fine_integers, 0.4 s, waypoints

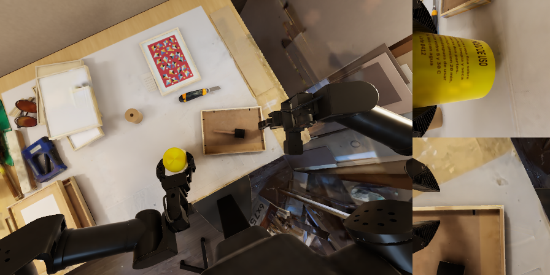R 284 -316 49, 0 2 -100, 37 93 2, 40. L 330 100 91, 74 -12 -66, 16 99 0, 92. Camera 286 -19 701, 10 -5 -99, -42 -91 0
28430,-31622,4906,-5907,-30821,-276,4049,33001,9995,9078,1802,22842,-865,9185

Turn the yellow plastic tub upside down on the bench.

28398,-31485,3825,-5579,-30921,-105,4018,33042,9777,8314,1881,22638,-891,7157
